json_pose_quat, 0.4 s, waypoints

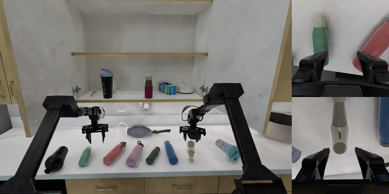R 578 -337 107, 31 -9 -95, 29 96 0, 59. L 592 256 116, 17 2 -99, 11 -99 0, 68. Camera -286 13 627, 96 -7 -25, -7 -100 0
{"right": {"position": [0.578, -0.337, 0.107], "rotation": [0.164, 0.144, 0.976, -0.024], "gripper": 0.059}, "left": {"position": [0.592, 0.256, 0.116], "rotation": [0.003, -0.995, -0.055, -0.086], "gripper": 0.068}}

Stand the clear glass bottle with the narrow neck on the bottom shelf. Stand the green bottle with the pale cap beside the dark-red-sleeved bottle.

{"right": {"position": [0.594, -0.350, 0.069], "rotation": [0.160, 0.159, 0.974, -0.028], "gripper": 0.068}, "left": {"position": [0.560, 0.323, 0.105], "rotation": [0.002, -0.996, -0.042, -0.084]}}
